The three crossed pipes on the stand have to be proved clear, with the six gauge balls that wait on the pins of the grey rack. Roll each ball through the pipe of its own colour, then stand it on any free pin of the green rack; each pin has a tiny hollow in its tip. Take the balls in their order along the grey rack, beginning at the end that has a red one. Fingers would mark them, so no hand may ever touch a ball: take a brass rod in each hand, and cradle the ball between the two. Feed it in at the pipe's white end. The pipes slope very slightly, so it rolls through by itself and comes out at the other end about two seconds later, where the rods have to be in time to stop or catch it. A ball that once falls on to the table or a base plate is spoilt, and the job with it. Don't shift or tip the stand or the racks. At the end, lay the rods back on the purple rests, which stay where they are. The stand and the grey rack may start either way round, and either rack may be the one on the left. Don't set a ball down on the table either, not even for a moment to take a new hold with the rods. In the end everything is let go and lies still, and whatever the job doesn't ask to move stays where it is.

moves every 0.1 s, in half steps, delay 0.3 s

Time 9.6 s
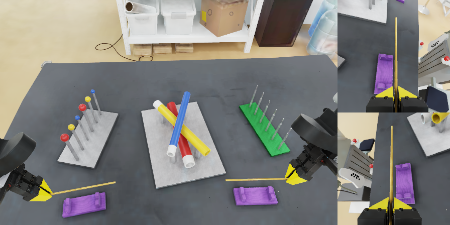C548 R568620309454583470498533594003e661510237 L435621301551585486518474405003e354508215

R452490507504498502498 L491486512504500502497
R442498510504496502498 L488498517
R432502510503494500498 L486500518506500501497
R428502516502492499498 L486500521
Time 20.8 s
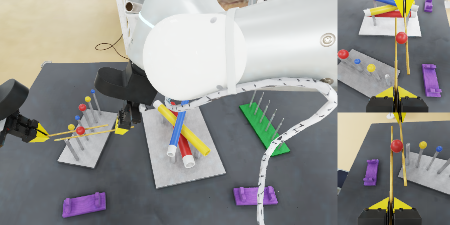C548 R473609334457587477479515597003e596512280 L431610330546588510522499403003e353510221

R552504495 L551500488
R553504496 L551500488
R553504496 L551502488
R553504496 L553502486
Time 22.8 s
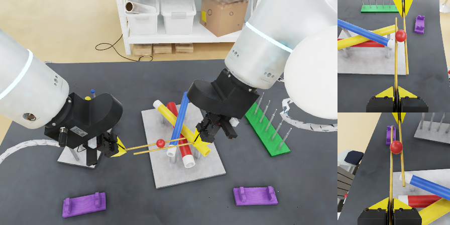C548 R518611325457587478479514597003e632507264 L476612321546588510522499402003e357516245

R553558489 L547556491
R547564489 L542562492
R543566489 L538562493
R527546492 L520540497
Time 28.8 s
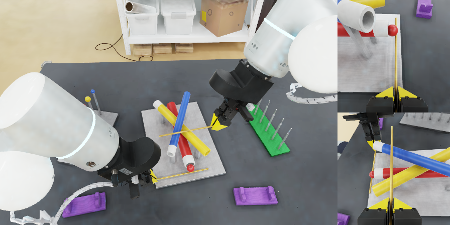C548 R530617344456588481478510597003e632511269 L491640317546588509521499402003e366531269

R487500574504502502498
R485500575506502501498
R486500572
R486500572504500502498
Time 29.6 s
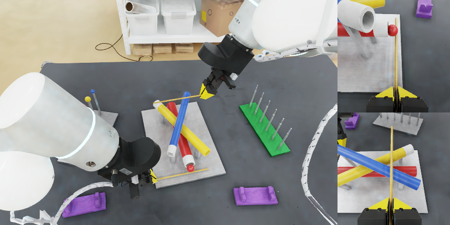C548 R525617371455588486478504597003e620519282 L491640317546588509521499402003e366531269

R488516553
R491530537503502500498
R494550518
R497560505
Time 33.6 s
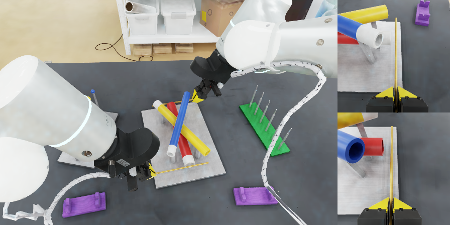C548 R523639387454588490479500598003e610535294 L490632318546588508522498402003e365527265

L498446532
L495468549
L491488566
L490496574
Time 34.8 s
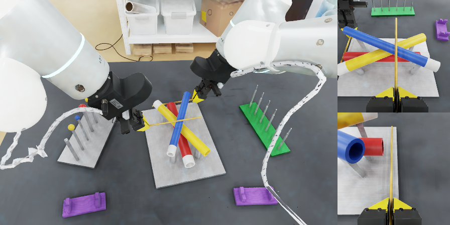C548 R523639387454588490479500598003e610535294 L486617344546588510520500402003e366526266

L491500579
L491500579
L489500577
L489498577
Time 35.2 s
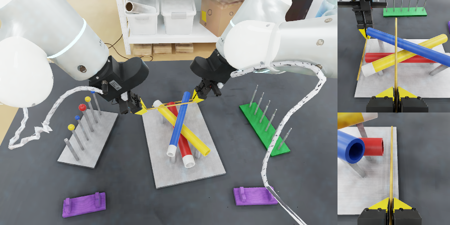C548 R523639387454588490479500598003e610535294 L484617358546588510520500402003e369530271

L491498576
L492496575
L497502561
L498508550
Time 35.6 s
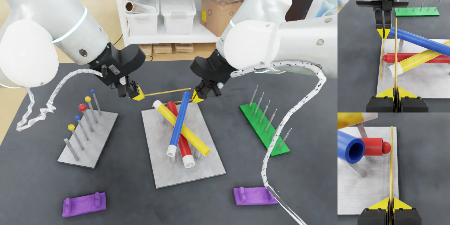C548 R523639387454588490479500598003e610535294 L481618372546588510521500402003e372534277

L501526527
L501540514
L500558503
L498564501
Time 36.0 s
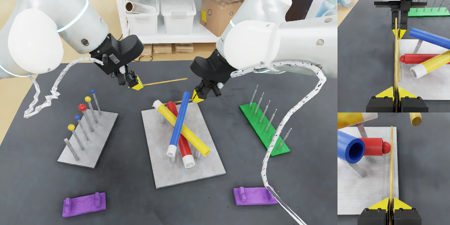C548 R523639387454588490479500598003e610535294 L480618382546588510521501402003e376539281

L499550498
L500540497
L500534500
L502534499
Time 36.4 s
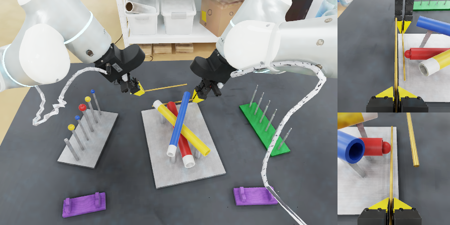C548 R523639387454588490479500598003e610535294 L480627383546588511521501402003e376543284

L500530497
L500524500
L500518500
L502516499
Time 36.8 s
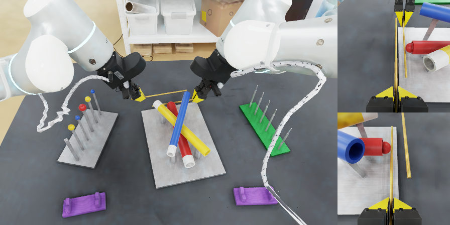C548 R523639387454588490479500598003e610535294 L480633383546588510521500402003e376545285

L499516498
L500516497
L501516494
L503514495
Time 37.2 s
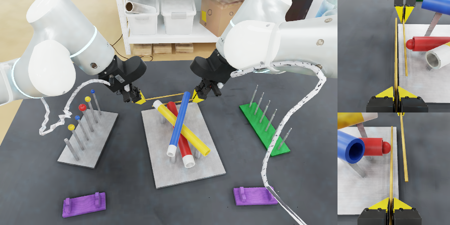C548 R523639387454588490479500598003e610535294 L480636383546588510521500402003e376547286

L502510496
L502508496
L502506499
L502504499
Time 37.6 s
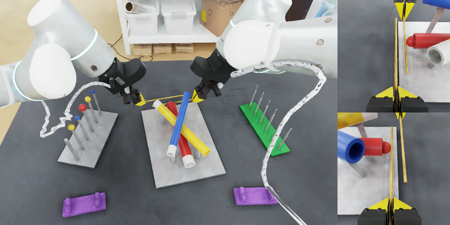C548 R523639387454588490479500598003e610535294 L480637383546588510521500402003e376548286

L502504499
L502504499
hold
hold
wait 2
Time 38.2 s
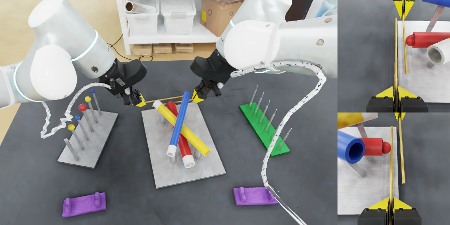C548 R523639387454588490479500598003e610535294 L480638382546588510521500402003e376548286

hold
R500502500 L500500500
R502506499 L499504498
R500508497 L500506497
R502512493 L501508494
R504512492 L503510490
R505510493 L503510490
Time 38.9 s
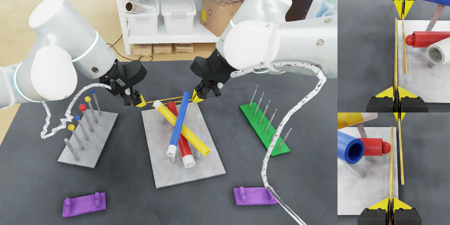C548 R522639387454588490479500598003e610535294 L480638382546588510521501402003e376548286

R505508493 L501510492
R507506492 L501510492
R505506493 L502508493
R505504496 L502508493
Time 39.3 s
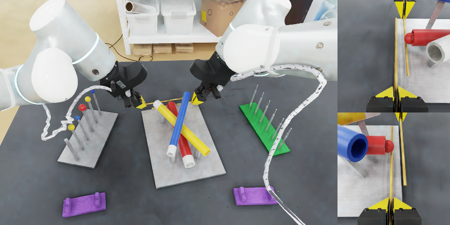C548 R522640386454588490479500598003e610535294 L480639382546588511521501402003e376548286

R503502498 L502508496
R504502499 L501508494
L502506496
L500504497
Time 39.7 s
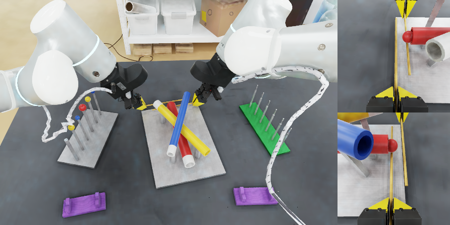C548 R523641385454588490479500598003e611534294 L480640381546588511521501402003e376549286

hold
hold
hold
hold
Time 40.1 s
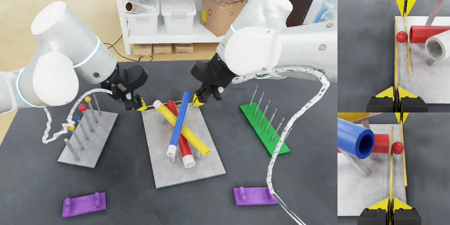C548 R523641385454588490479500598003e611534294 L480641381546588510521501402003e376549286

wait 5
R500500503 L501498502
R500502503 L504494505
R501490507 L508486507
R500480510 L511476511
R507462512 L515460513
R510450510 L518448514
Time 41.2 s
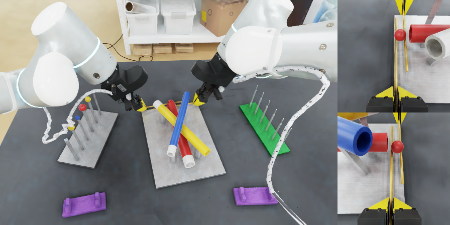C548 R524641385454588490479500598003e612534294 L480641381546588510521500402003e376549286

R516434508 L524432511
R520426502 L529420511
R527420502 L535414508
R532418502 L539414508
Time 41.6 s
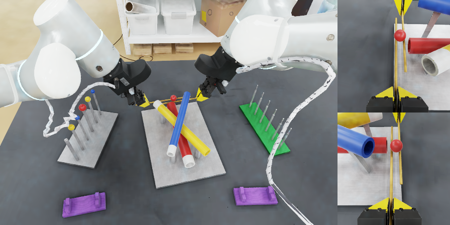C548 R526635387455588489479501598003e613532293 L483636381546588509521499402003e378546286

R535424503 L542422505
R535430503 L545428503
R537446499 L545444503
R539462498 L545454503
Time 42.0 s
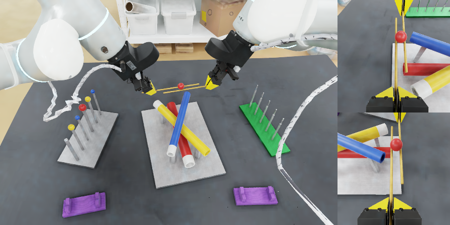C548 R533622387455588489479501598003e618527288 L490622382546588509521499402003e382541286

R540480496 L544472501
R542492495 L546486500
R542498495 L544494501
R543500497 L544496501
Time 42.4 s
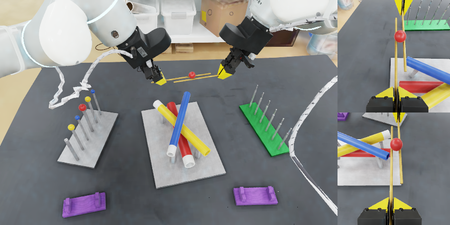C548 R541613387454588490479500598003e623523284 L498613382546588510522500402003e387537286

R542502498 L542496502
R542502498 L544496504
R542502498 L544496504
R543500499 L545496503
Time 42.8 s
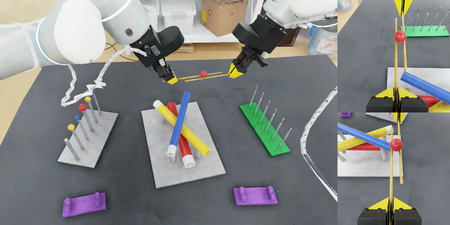C548 R549612387454588490479500598003e628523282 L506612381546588510521500402003e391538288

R544500498 L544496501
R542502498 L544496501
R542502498 L544496501
R542502498 L545496503
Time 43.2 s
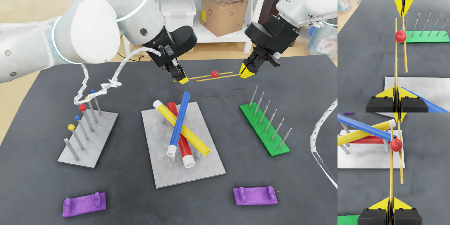C548 R557612386454588490479500598003e631523280 L514612381546588510521500402003e397538290

R543500499 L545496503
R544498501 L544498501
R545498503 L544498501
R545498503 L544496501
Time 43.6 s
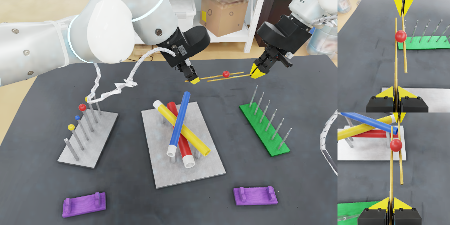C548 R565612386454588490479500598003e635523278 L522612381546588510521500402003e403539292

R544500501 L544496501
R543500499 L544496501
R543500499 L544496501
R544498501 L544496501
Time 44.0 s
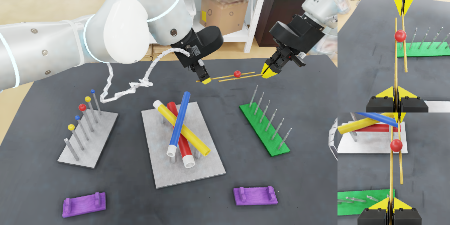C548 R573612386454588490478500598003e638523277 L530613381546588510521500402003e409541294

R541500501 L540496502
R537500502 L537498502
R529508498 L531504501
R523514497 L527510502
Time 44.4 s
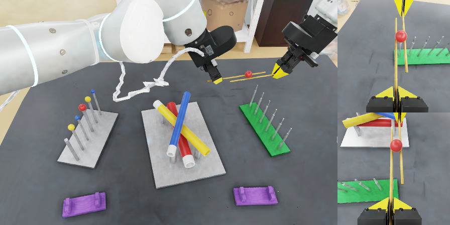C548 R581612386454588490478500598003e641523275 L538613381546588510521500402003e415542295

R518522496 L517518502
R510526497 L511520504
R505524496 L505518503
R500518497 L501514504
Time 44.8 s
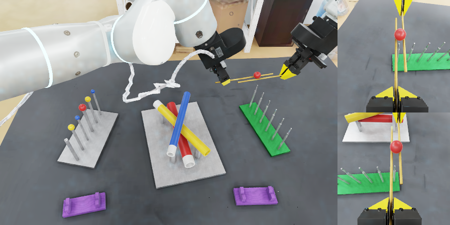C548 R586614386454588490479500598003e643523274 L543614381546588510521500402003e419544296

R498516497 L498512504
R498514497 L498510504
R499514498 L500510503
R497514500 L501512502
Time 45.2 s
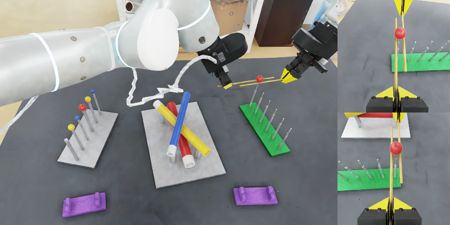C548 R588617386454588491479500598003e644524274 L544617381546588510521500402003e421545297

R497512500 L500508503
R497510500 L498506504
R497504500 L498502504
R496500498
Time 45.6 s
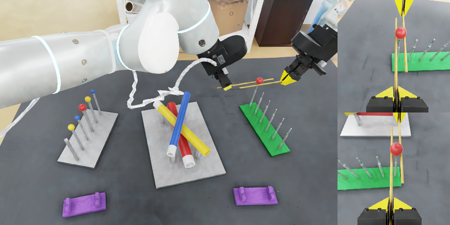C548 R588619386454588490479500598003e644525275 L545619381546588510521500402003e421546297

R494500499
R496500501
R496500498
R496500498
R494500499
R496500501
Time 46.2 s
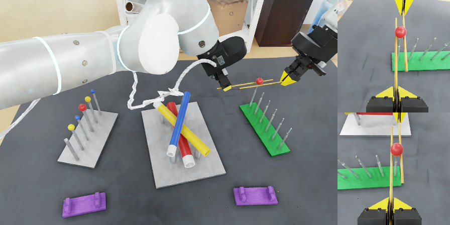C548 R588619386454588490479500598003e644525275 L545620381546588510521500402003e421547297

hold
hold
hold
hold
hold
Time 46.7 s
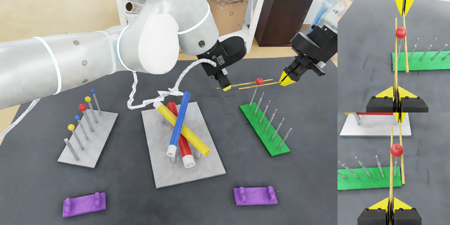C548 R587620386454588490479500598003e643525275 L544620381546588510521500402003e421547297

hold
hold
R500502500 L500500500
L497502500
R499502498 L496504501
R499504498 L496504501
R500504500
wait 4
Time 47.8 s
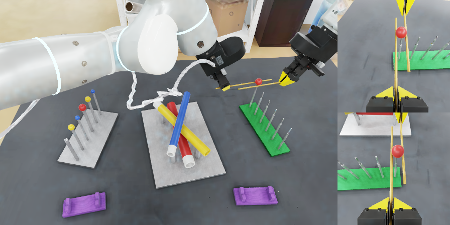C548 R587620386454588490479500598003e643525275 L544620381546588510521500402003e421547297

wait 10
R498500501
R497502500 L499500498
hold
hold
hold
hold
hold
hold
hold
hold
hold
L500502500
R499500498 L502502499
hold
L502504499
hold
hold
hold
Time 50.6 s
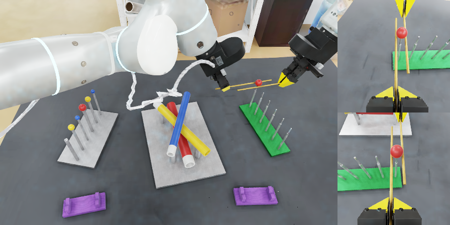C548 R587621385454588490479500598003e643525275 L544621381546588510521500402003e421547297

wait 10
R500502500
hold
hold
R502502499 L500502500
R500502497
hold
hold
hold
hold
R503502498 L500502503
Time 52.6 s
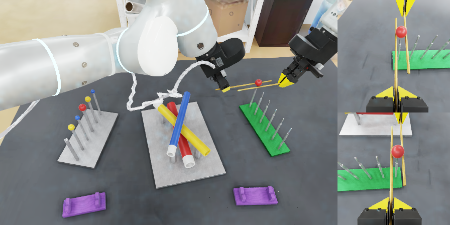C548 R587621385454588490479500598003e643525275 L544621381546588510521500402003e421547297

R505504496 L498504504
R505506491 L497504510
R504508489 L496502514
R503504490 L499500511
R502502493 L501496507
R499490498 L502486506
R497478502 L502474506
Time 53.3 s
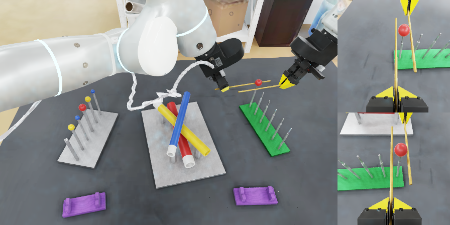C548 R587621384454588490479500598003e644525274 L544622383546588510521501402003e421548298

R495460504 L504454505
R497444505 L504438502
R495442504 L501436502
R491448502 L500444500
